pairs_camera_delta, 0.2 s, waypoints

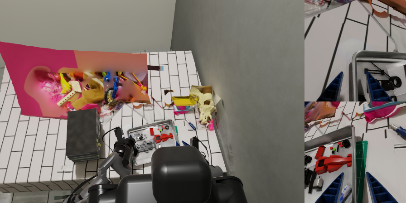R 168 250 1247, -41 -42 81, 90 -5 43, 39. L -151 219 1262, 2 -33 95, 94 -32 -13, 38. Camera 1285, 0 -43 -90

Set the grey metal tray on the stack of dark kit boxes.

R: position x=-7 y=+9 z=+12 rotation rx=-0.1 ry=-0.2 rz=+0.3 grip=-1 | L: position x=+5 y=+7 z=+14 rotation rx=-0.2 ry=+0.2 rz=-0.1 grip=+1
